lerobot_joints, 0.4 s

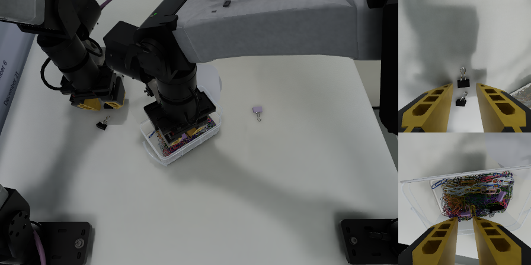R joints 62 126 98 -63 -1 31, 191 58 46, -3 0 -100, 51 -86 -1, 24. L joints -12 102 56 -43 9 -11, 280 224 17, -2 -15 -99, -1 -99 15, 38. Camera -60 30 513, 48 -1 -88, -1 -100 0
{"right_j1.pos": 62.0, "right_j2.pos": 125.7, "right_j3.pos": 98.0, "right_j4.pos": -63.1, "right_j5.pos": -1.3, "right_j6.pos": 31.2, "right_grip.pos": 25, "left_j1.pos": -11.9, "left_j2.pos": 102.4, "left_j3.pos": 56.2, "left_j4.pos": -43.1, "left_j5.pos": 8.8, "left_j6.pos": -11.4, "left_grip.pos": 40}

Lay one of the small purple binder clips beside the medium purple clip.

{"right_j1.pos": 61.8, "right_j2.pos": 128.0, "right_j3.pos": 97.9, "right_j4.pos": -63.1, "right_j5.pos": -1.3, "right_j6.pos": 31.3, "right_grip.pos": 15, "left_j1.pos": -10.6, "left_j2.pos": 94.9, "left_j3.pos": 66.4, "left_j4.pos": -59.6, "left_j5.pos": 8.1, "left_j6.pos": -10.1, "left_grip.pos": 40}
